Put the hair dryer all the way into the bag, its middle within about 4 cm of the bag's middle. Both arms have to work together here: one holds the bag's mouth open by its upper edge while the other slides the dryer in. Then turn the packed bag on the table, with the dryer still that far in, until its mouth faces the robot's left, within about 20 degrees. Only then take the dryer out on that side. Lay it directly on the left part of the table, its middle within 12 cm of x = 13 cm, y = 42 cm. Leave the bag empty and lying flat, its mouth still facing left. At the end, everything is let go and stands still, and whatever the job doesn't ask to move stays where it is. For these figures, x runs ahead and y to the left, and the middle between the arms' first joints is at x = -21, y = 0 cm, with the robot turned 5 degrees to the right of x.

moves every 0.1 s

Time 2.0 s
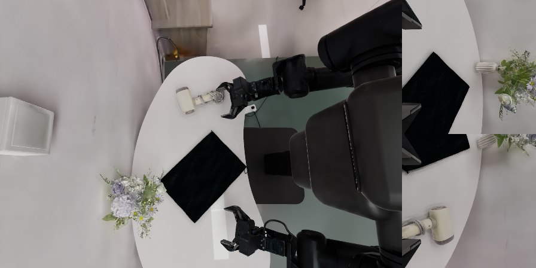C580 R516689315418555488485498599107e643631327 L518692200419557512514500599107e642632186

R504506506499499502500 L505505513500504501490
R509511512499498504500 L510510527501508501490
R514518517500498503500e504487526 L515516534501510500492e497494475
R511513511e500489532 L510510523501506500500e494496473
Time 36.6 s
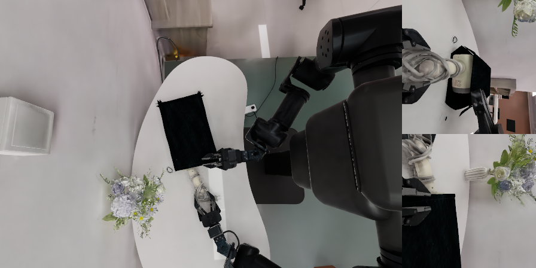C580 R505703257409539489488500599018e602655331 L502718223461529587591500541050e585648161

L510502462499494500490
L511503462499494499490
L510502461500492499490
L508501461500490500490
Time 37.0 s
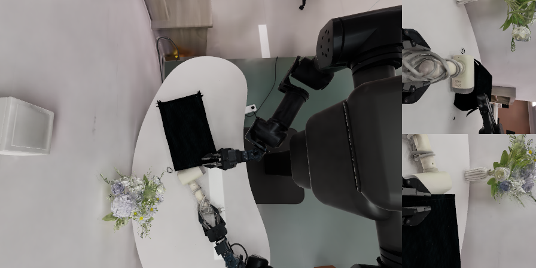C580 R505703257409539488487500599018e601655332 L506718207452528583586500551050e590645156

L509502462499490500490
R500507501 L510502462499490499490
R500513501 L509501461499490499490
R501515499 L509501462499490499490
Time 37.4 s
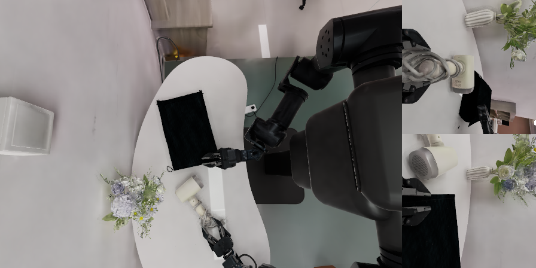C580 R505706258409539489488500599018e600656332 L509718193440529575578500562049e595642154

R500514498e493502498 L509502462499489499490
R500514498e492502498 L509502461499489500490
R499514498 L508501461499489500490
R500514499 L508501461499489499490
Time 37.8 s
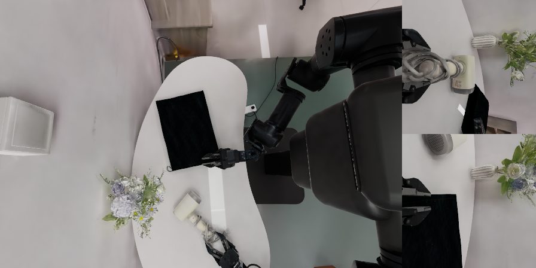C580 R505712258409539489488500599018e598656330 L512718178429529565567500574049e600641153

R500514498 L508501461499490499490
R500514498 L508501462499490500490e511500503
R500512498 L508500465500490500490e510501504
R500510498 L507500469500490500490
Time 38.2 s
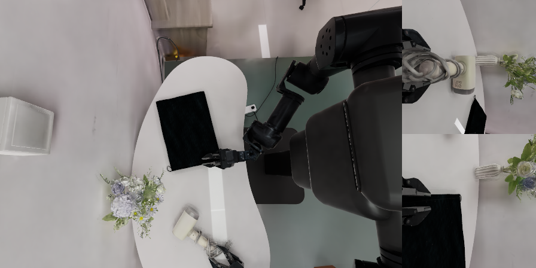C580 R505717258409539489488500599018e597657328 L515719164421530554556499583049e603640153

R500507497e492501499 L506500474499493500490
R500506497e491501500 L504500479499495500490
R499504498 L504500483500495500490
R499503500 L503500488500496500490
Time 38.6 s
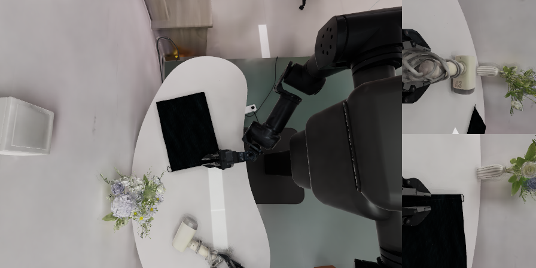C580 R505720258409539489487500599018e595657328 L516719157418530548550500586049e604640153

R500503499 L503501490
R500503499 L502502490
R500503498 L502502491
R500502498e492501502 L501502491
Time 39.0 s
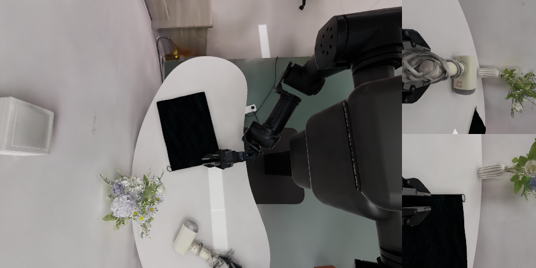C580 R505721258409539489488499599018e595657327 L517719154417530547550500587049e604641154

R500502498e491501502 L501502491
R499502499 L501502491499498500490
L501501492
L502501494
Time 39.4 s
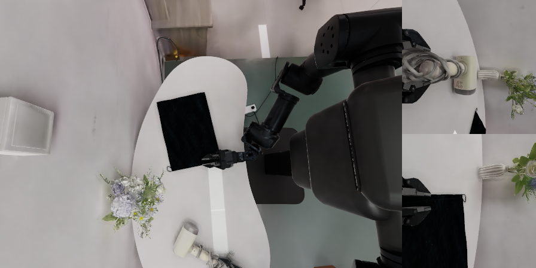C580 R505722258409539489487500599018e592658328 L517719152417530547549500587049e603641155

L502501496
L502501497
L501501497
L501501497
L501501498
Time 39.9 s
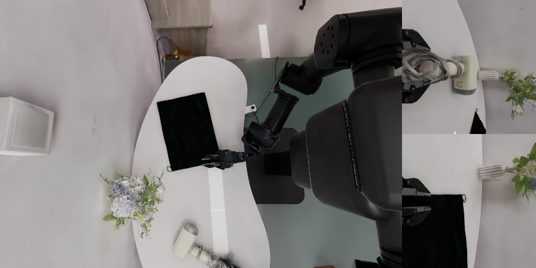C580 R505722258409539489487500599018e592658328 L517719152416530546548500588049e603641155

L501501499
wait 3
R500500500500500500529 L501501499500500500530
R500500500500500500529 L501501499500500500530
R500500500500500500523 L500500501501500500526
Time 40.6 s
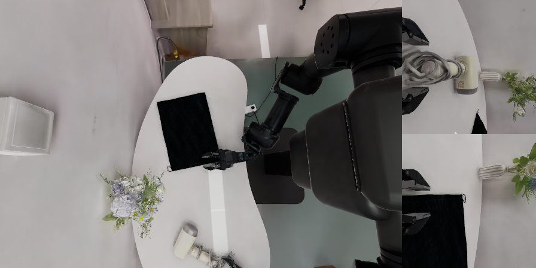C580 R505722258409539489487500599041e592658328 L518720151416531545548500588073e603641155

R500500500500500500507 L499498503501501500509
L499499502
hold
hold
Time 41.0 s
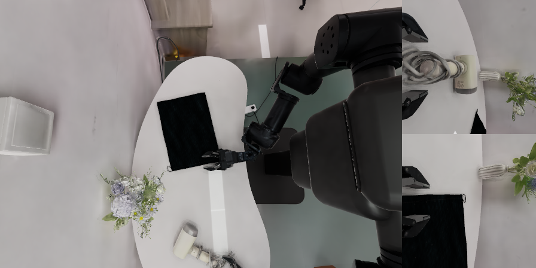C580 R505722258409539488487500599045e593658328 L518720151417530546548500588078e603641154

hold
R503490501 L509493495
R506479502 L519487490
R509474511 L525481487499500498500
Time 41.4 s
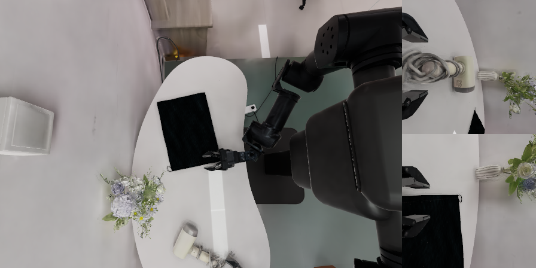C580 R506716258409539489488500599045e594656332 L522716149416530546548500588078e606637151

R511475520 L525475488498500497500
R511477526 L525470488498501496500
R510477529 L526469490498501495500
R506487519 L517482495498501496500
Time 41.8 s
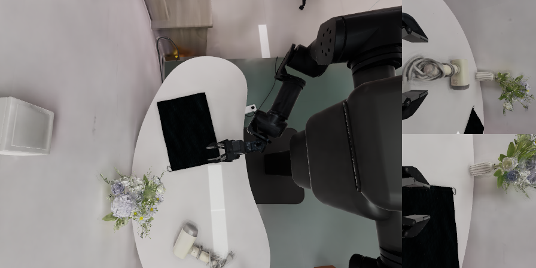C580 R510707267409539488487500599045e597653343 L530704144418535545548501588078e614622142

R503497508 L509496501
R501500502 L503501501
hold
R500500502
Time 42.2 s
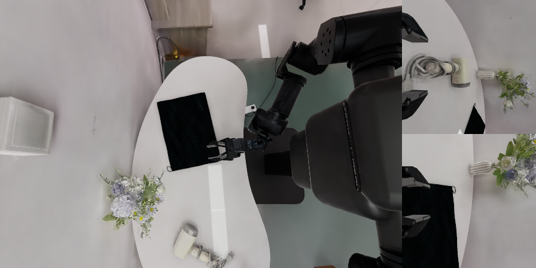C580 R510706268409539488487500599045e598652344 L531704144418536545548500588078e615619141

hold
hold
hold
hold
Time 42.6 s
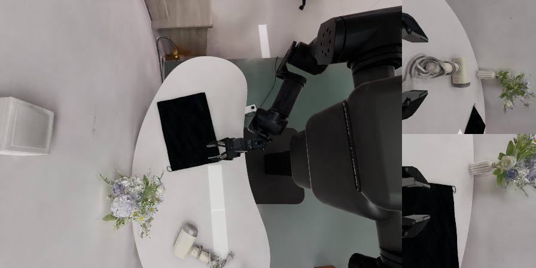C580 R510706268409539488487500599045e598652344 L531704144418536545548500588078e615619141

hold
hold
hold
hold
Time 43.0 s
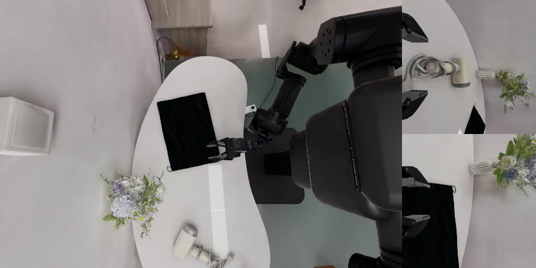C580 R510706268409539488487500599045e598652344 L531704144418536545548500588078e615619141

hold
hold
hold
hold
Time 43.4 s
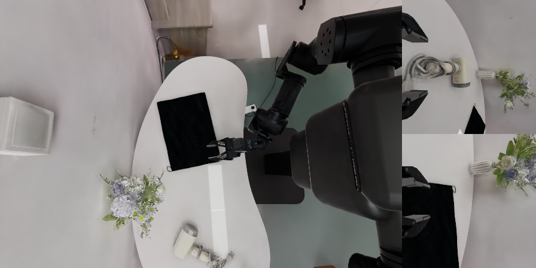C580 R510706268409539488487500599045e598652344 L531704144418536545548500588078e615619141

done
